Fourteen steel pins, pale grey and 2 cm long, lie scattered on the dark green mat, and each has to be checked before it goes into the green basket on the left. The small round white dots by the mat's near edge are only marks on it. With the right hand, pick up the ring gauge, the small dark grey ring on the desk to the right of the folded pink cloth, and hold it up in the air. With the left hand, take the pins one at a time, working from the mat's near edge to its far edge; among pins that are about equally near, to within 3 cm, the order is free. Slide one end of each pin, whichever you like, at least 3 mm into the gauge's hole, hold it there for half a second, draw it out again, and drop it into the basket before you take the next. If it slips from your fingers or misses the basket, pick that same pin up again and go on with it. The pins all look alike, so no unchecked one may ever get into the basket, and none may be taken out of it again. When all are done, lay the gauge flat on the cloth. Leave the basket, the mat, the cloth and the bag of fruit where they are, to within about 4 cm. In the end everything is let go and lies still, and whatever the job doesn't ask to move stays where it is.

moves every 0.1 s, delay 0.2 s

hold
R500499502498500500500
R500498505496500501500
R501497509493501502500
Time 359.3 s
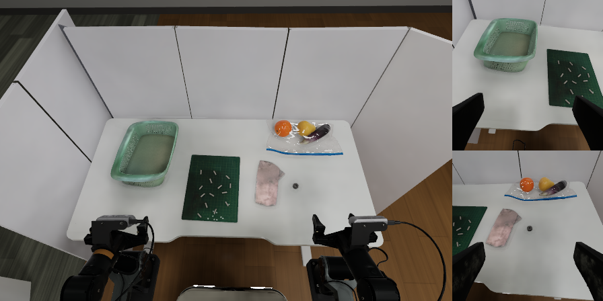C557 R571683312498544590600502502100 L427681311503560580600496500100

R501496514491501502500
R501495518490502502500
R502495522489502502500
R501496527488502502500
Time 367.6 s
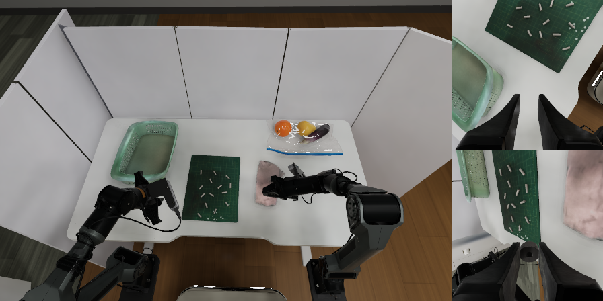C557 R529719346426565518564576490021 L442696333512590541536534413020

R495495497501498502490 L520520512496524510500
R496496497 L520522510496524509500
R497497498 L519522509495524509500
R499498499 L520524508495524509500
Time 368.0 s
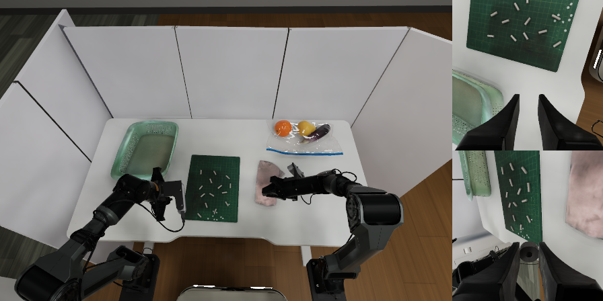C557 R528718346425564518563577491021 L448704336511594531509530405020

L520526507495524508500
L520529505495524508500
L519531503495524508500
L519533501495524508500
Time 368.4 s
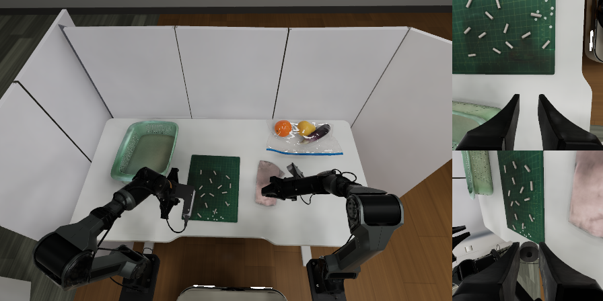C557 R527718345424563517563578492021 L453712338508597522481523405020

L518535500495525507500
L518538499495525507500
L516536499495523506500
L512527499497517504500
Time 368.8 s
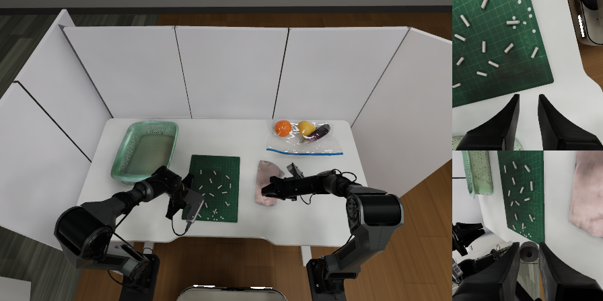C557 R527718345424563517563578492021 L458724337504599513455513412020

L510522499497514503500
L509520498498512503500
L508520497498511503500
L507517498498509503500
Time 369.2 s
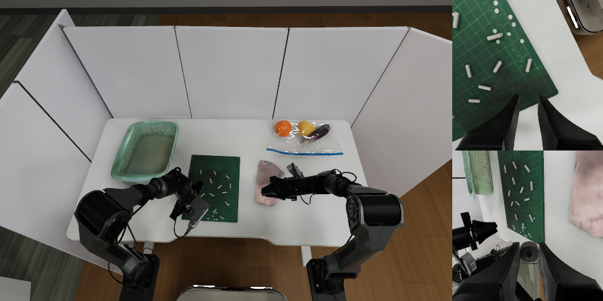C557 R527718345424563517563578492021 L461733337501600508439507421020

L505514498498508502500
L504509499499506502500
L504508499499505501500
L504508499499505501500
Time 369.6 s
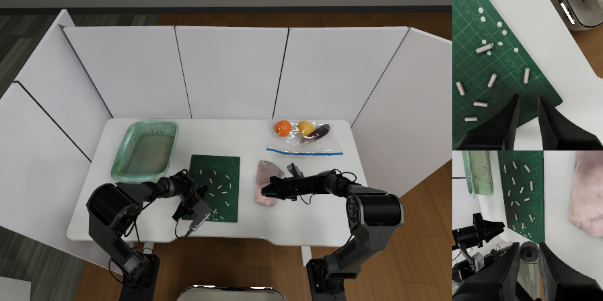C557 R527718345424563517563578492021 L462738336500600506432504427020

L504510499499505501500
L504510498498506501500
L504509498499505501500
L503505499499504501500
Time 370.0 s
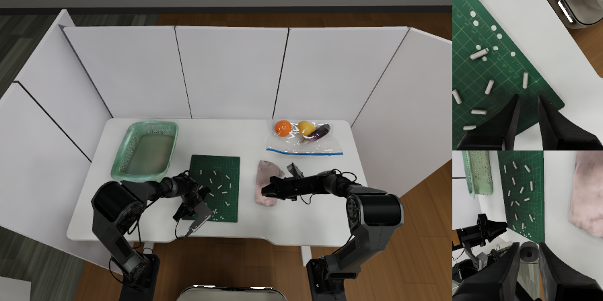C557 R527718345424563517563578492021 L463740336499600505428502430020

L503503499
L502502500
L502502499
L502501499
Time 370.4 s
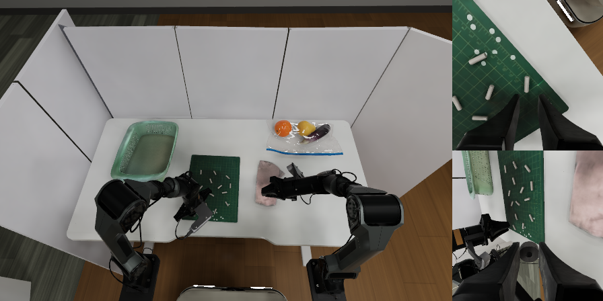C557 R527718345424563517563578492021 L463742336499600505426502432020

L501501499
hold
hold
hold
hold
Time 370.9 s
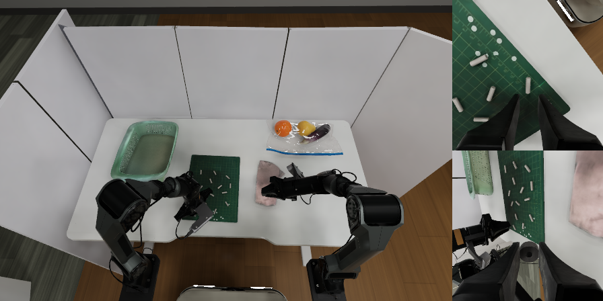C557 R527718345424563517563578492021 L464742336499600504426502433020

hold
L500504500
L500507500
L501509501
L501509503
L501509502
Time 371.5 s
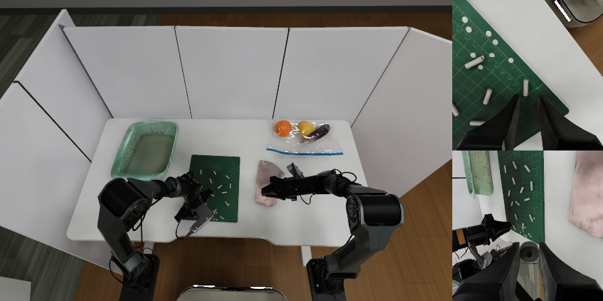C557 R527718345424563517563578492021 L464743335498600503426500433020

L501509502
L500507501
L499505500
L499503500
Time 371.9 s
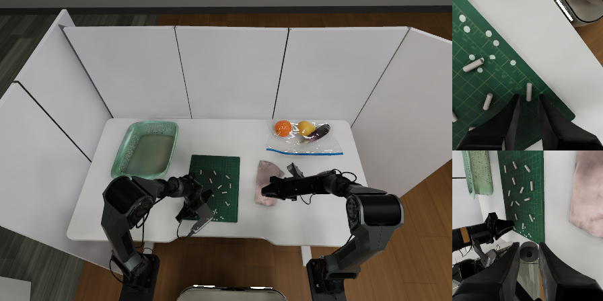C557 R527718345424563517563578492021 L464746336498600504425501433020

L498502499
L498502499
L498502499
L498501499
hold
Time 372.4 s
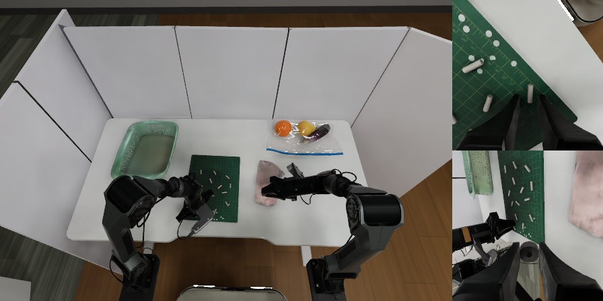C557 R527718345424563517563578492021 L464747336498600504425501433020

L498501499
L498501499
L498501499500499500494
L498501499500500500494
L498501498499500501490
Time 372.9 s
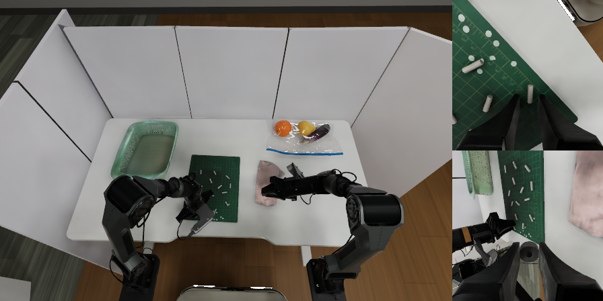C557 R527718345424563517563578492021 L465747336499600504425502433019

L498501497499500501491
L497501497499499501494
L497501498498500501495
L497501497
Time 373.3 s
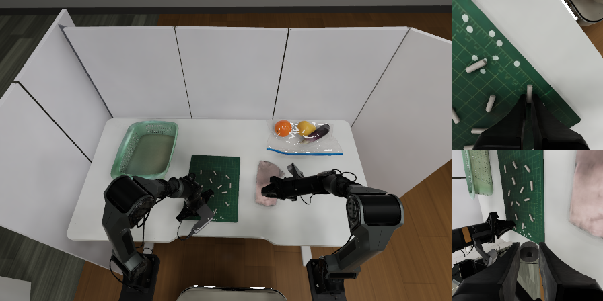C557 R527718345424563517563578492021 L465747337500600505425503434005

L498501497
L500488498498499499504
L503475499498499496500
L516471505498498491500
L532471513500497486500
L543477520501497483500
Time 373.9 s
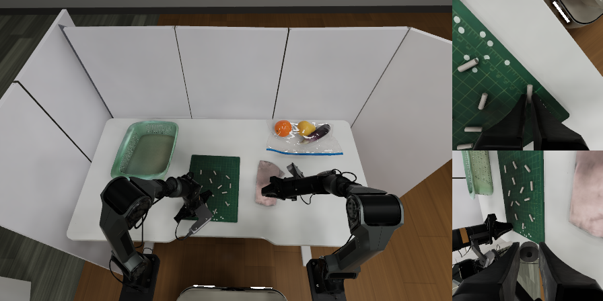C557 R527718345424563517563578492021 L463744335499600501425500433005

L547480522501497482500
L548484522501497482500
L548486521500496483500
L547487522500496483500
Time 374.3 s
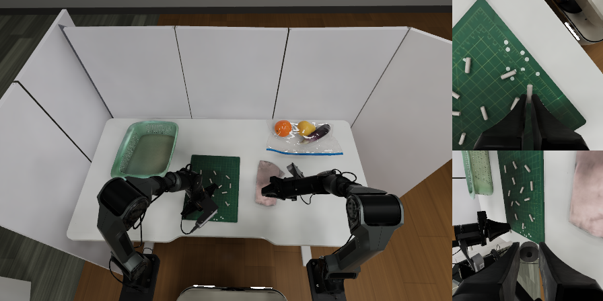C557 R527718345424563517563578492021 L474739338513599498428508431005

L547486522500496483500
L547486522500497482500
L547485522500496482500
L547484522500496482500
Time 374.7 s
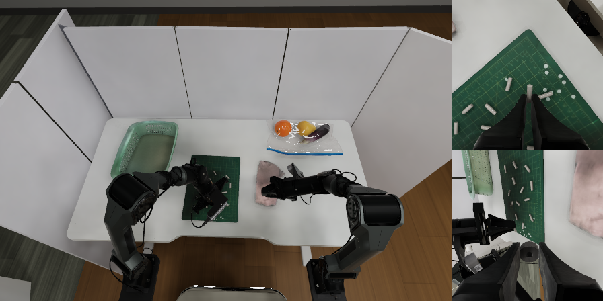C557 R527718345424563517563578492021 L488737341529596495432517428005

L547484522500496483500
L547482521500496483500
L544481519500496484500
L535483515501497487500
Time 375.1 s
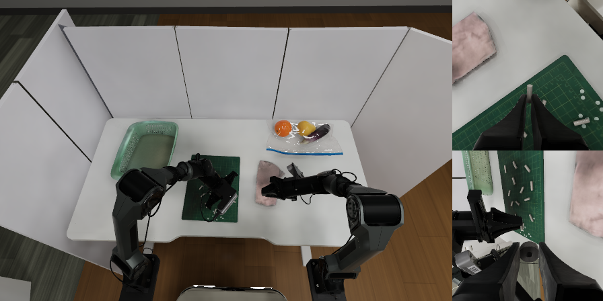C557 R527718345424563517563578492021 L502736346546589493439526425005

L530482510501498489500
L528481507501498490500
L527480506501498490500
L522482506502499492500
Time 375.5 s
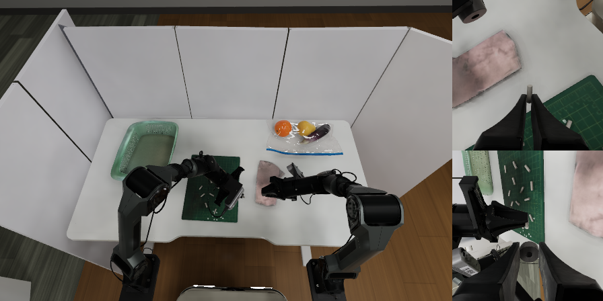C557 R527718345424563517563578492021 L510734349554584493444529423005

L522482506503499494500
L523480505503500496500
L523480504502499496500
L520482504502499497500
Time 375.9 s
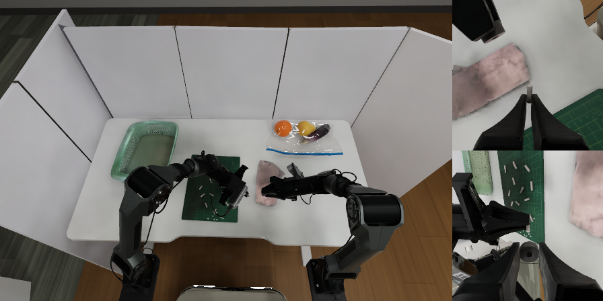C557 R527718345424563517563578492021 L514731349558581492446532422005

L514486504502499498500
L511488505502499498500
L509489505503499498500
L508490505503499497500
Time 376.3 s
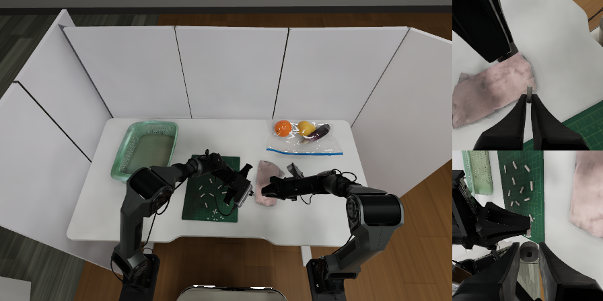C557 R527718345424563517563578492021 L518729348559580492446532422005

L508490505503499497500
L508490505503500497500
L508490505503499498500
L506492505502499498500
L504494504
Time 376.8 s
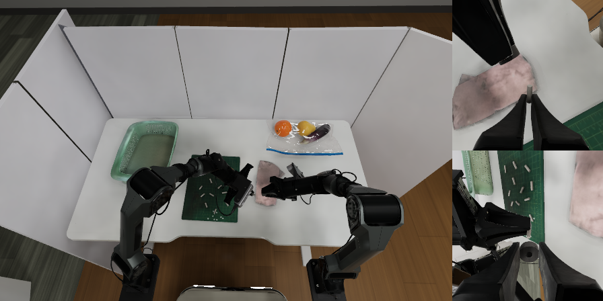C557 R527718345424563517563578492021 L519728348559580493446533423005

L501496503
L500497502
L500498501
hold
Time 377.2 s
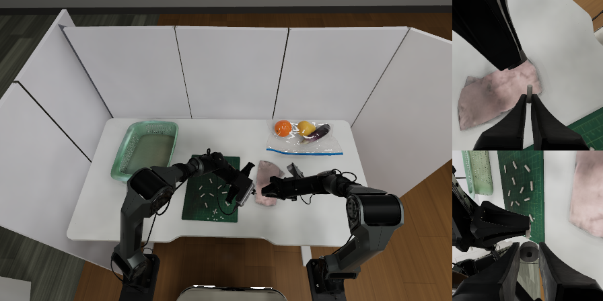C557 R527718345424563517563578492021 L520727349560580494447534423005

hold
hold
hold
L501500497
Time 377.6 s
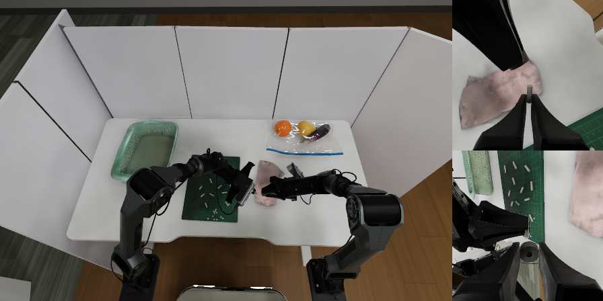C557 R527718345424563517563578492021 L520726349560579494447534422005

L502501494
L505499493
L507498493
L508497493
L510494495
L509495496
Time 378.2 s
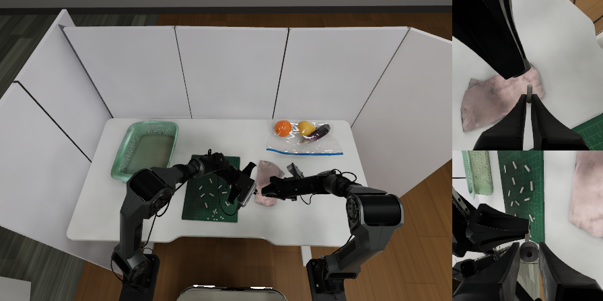C557 R527718345424563517563578492021 L523725348561579495449534422005

L507496496
L505498496
L505498496
L505498496
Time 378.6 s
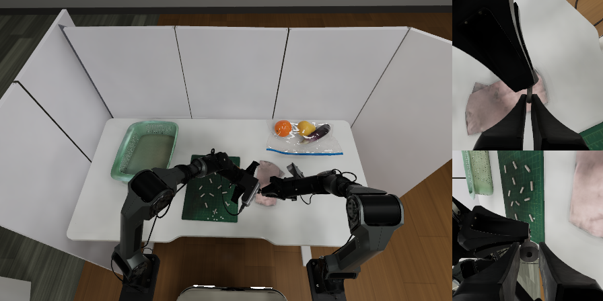C557 R527718345424563517563578492021 L525723348561579495449535421005

L506498496
L506498496
L506498497
L506498498
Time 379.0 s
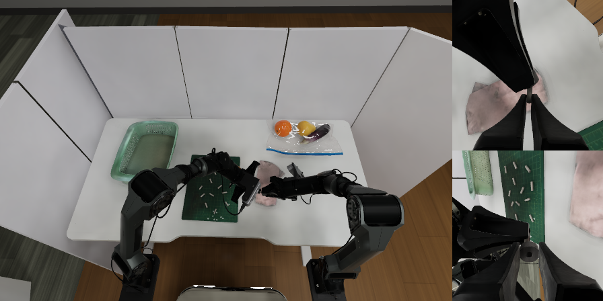C557 R527718345424563518563578492021 L525723348560580495448534422005

L506498499
L506498500
L506498500
L505498500498498499500
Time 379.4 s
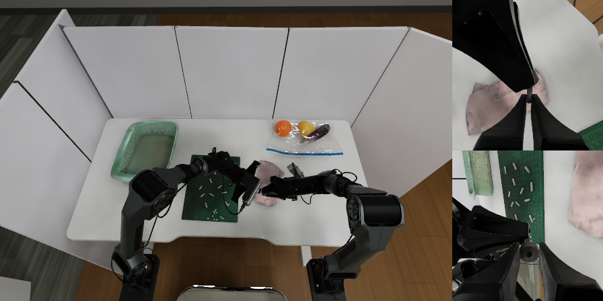C557 R527718345424563518563578492021 L525723349560580495447534422005

L505498500496496499500
L504498499491490500500
L503499497487485501500
L503498495485481501500
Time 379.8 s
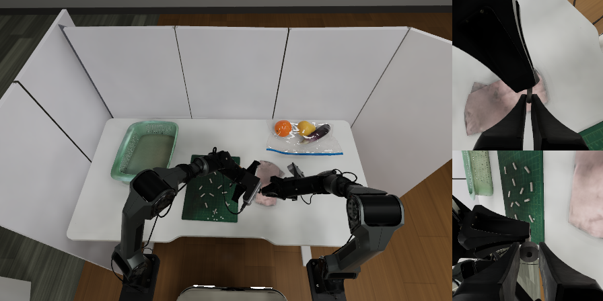C557 R528718346424563518563578492021 L525723348559580494449532420005

L503498494484480501500
L503498491484480501500
L503497490484480501500
L504497492489486500500
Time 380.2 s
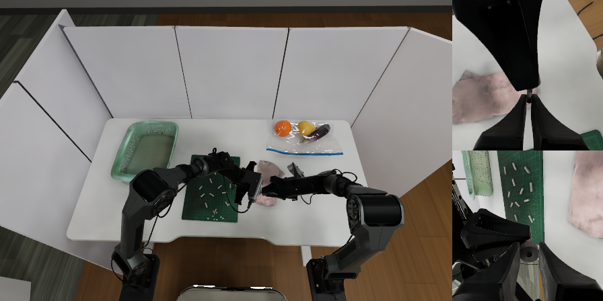C557 R528718346424563518563577492021 L525723347558581493465517408005

L504497494494493500500
L504497495
L504497495
L504496496
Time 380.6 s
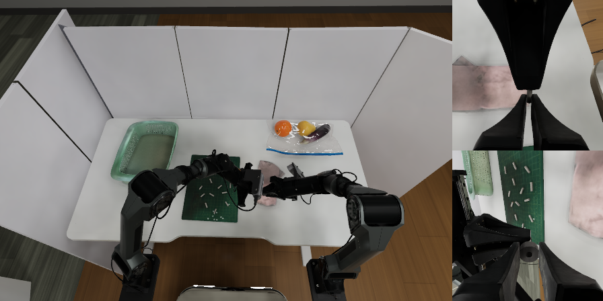C557 R527718345424563518563577492021 L525723346558581492480505402005

L504496496
L504497496
L503498498
R501501502
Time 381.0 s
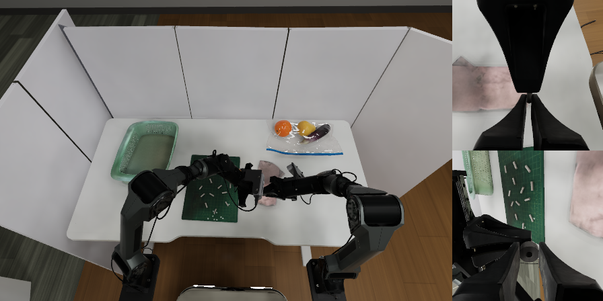C557 R527718345424563517563578493021 L526723345558581492480505402005

R501501502
R501501502
R501501501
hold
R501501502
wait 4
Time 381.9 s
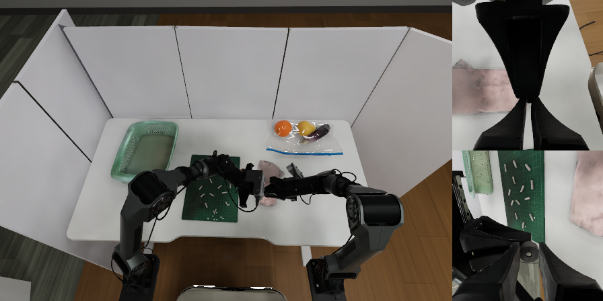C557 R527718345424563517563578492021 L526722345559581492480505402005

L496502501
L492505502
L481511504499497501500
L469516506498494503500
L459513509496489505500
L455505511496485507500
L454500512495483508500
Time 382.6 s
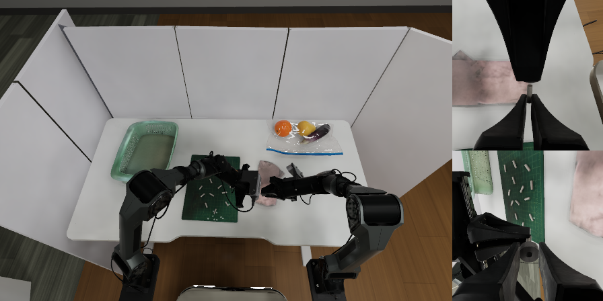C557 R527718345424563517563578492021 L521725346558581494483504402005

L452499512495482509500
L452500511494483509500
L451500511494482509500
L451500510494482509500
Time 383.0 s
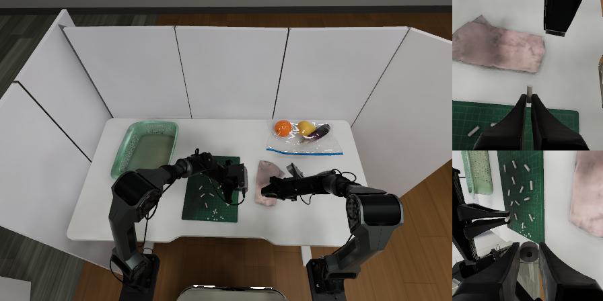C557 R527718345424563517563578492021 L508724352553585501502500400005

L450501508494482510500
L451501507493483510500
L451501507493483509500
L451501506492483509500
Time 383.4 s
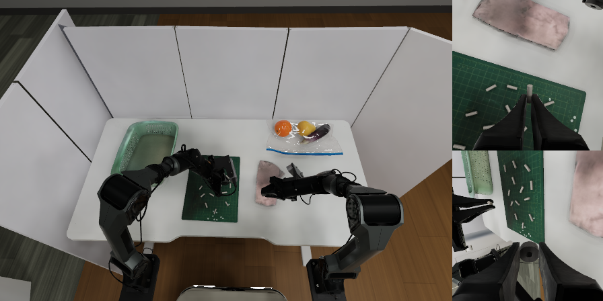C557 R527718345424563517563578492021 L492722358543590509525497403005

L451501505492483509500
L450501505492483510500
L451500506493483510500
L451499508494483509500
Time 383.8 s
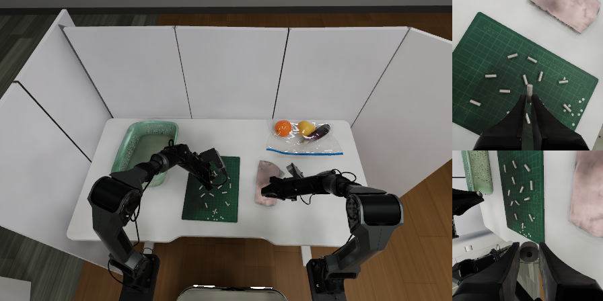C557 R527718345424563517563578492021 L479721362534594510543494410005

L452497510494482509500
L452497510494482509500
L452497509494482509500
L452498508494482509500
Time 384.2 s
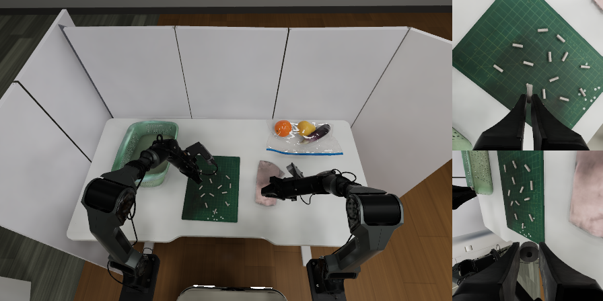C557 R527718345424563517563578492021 L466720366525596510559494419005

L452499508494482509500
L452500508494483509500
L452502508493483509500
L452505507492482510500
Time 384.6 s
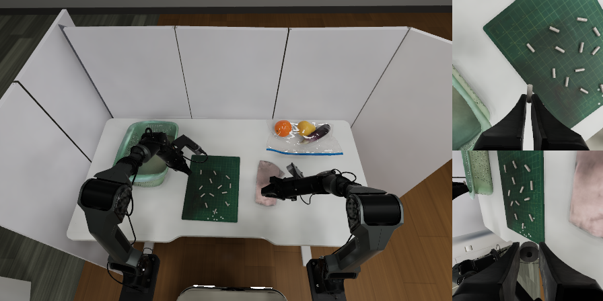C557 R527718345424563517563578492021 L452718371515598510574496433005

L452506507492482510500
L452506507492482509500
L451506507492482509500
L451505506494487507500
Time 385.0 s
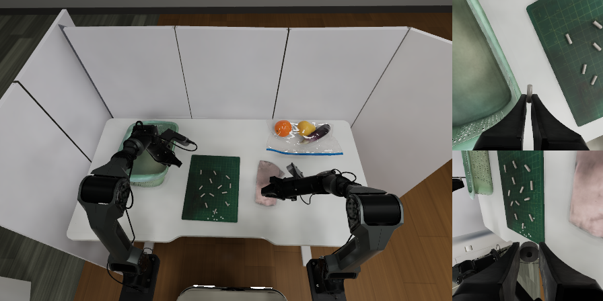C557 R527718345424563517563578492021 L436718377503600507587501451005

L452505506495491505500
L459505504496496503500
L466505502496499502500
L479505499497501502500
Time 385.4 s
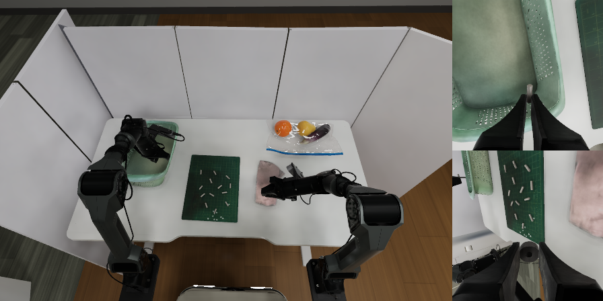C557 R527718345424563517563578492021 L422718381498600504593504463005

L489505496497501502500
L500500490497501502516
L507495486498501501516
L517488479498501501509
